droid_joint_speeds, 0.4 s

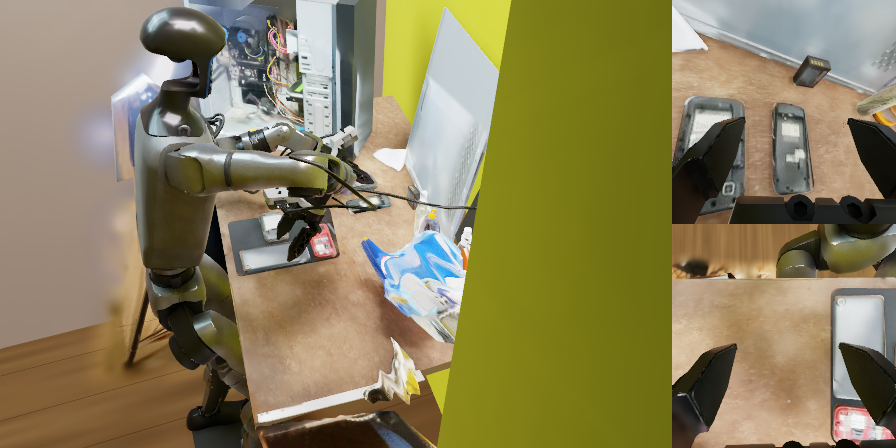R joints -101 -55 113 0 27 -46 80, 149 -130 109, -58 -10 -81, 3 99 -15, 80. L joints -39 19 -3 5 -50 49 21, 401 85 69, 80 -30 -53, -11 -92 37, 82. Camera -72 -1047 917, 26 73 -63, 94 -34 -1

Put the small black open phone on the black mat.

[0.00, 0.00, 0.00, 0.00, 0.00, 0.00, 0.00, 0.01, -0.30, 0.02, -0.52, 0.30, -0.22, -0.02, 0.65, 0.00]
